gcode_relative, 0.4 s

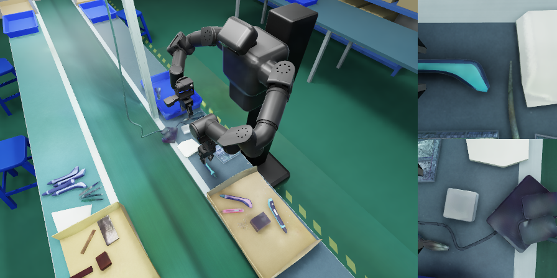R 237 -201 142, -1 0 -100, 6 -100 0, 67. L 292 109 65, 0 0 -100, -100 -2 0, 32. Camera 679 704 1125, -35 -52 -78, -84 55 1

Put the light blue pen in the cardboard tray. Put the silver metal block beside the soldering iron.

T1 G91 G1 X0.0 Y0.0 Z0.0 A0.0 B0.0 C0.0 S65.7
T2 G91 G1 X0.6 Y2.1 Z0.0 A0.0 B0.0 C0.2 S32.4
